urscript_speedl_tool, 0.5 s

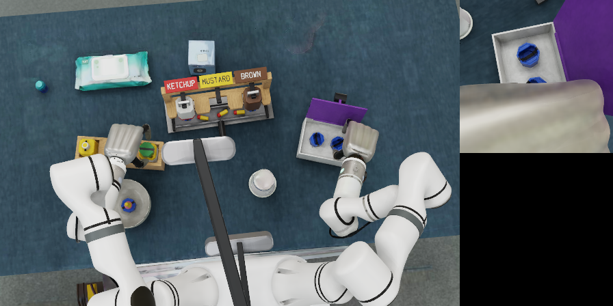R 295 1493 312, -45 87 21, 41 -1 91, 50, tips -20 90 126, -33 136 146, -32 81 87, -42 81 67, -56 83 54. L -217 1452 284, 42 91 -4, 11 -1 99, 51, tips -3 89 127, 12 137 147, 18 80 84, 35 78 77, 50 82 63. Camera 1569, 0 98 19, 100 0 0

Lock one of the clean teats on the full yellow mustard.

speedl(in_tool([-0.015, -0.002, 0.028, 0.00, -0.01, 0.00]), a=5) # right
rq_move(245) # right
set_thumb([0.003, 0.007, -0.009]) # right
set_index([-0.001, -0.014, -0.002]) # right
set_middle([0.000, 0.000, 0.000]) # right
set_ring([0.000, 0.000, 0.000]) # right
set_little([0.000, 0.000, 0.000]) # right
speedl(in_tool([-0.041, 0.001, -0.080, -0.04, -0.12, -0.02]), a=5) # left
rq_move(106) # left
set_thumb([0.000, 0.000, 0.000]) # left
set_index([0.000, 0.002, 0.000]) # left
set_middle([0.000, 0.000, 0.000]) # left
set_ring([0.000, 0.000, 0.000]) # left
set_little([0.000, 0.000, 0.000]) # left
